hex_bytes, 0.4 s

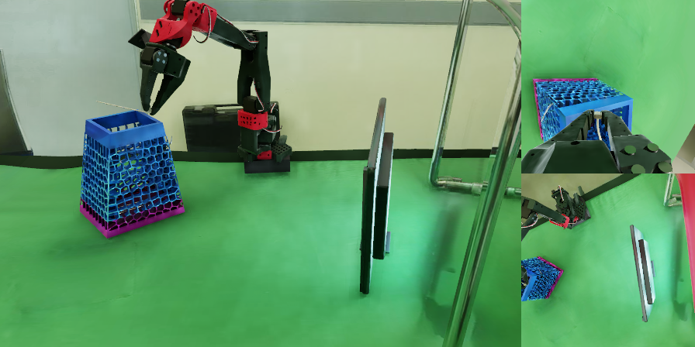R -186 174 674, -40 84 -36, -64 -54 -54, 6. Camera 383, -3 41 91, 100 7 0

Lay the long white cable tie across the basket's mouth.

7F48088037F97EB83BFFF
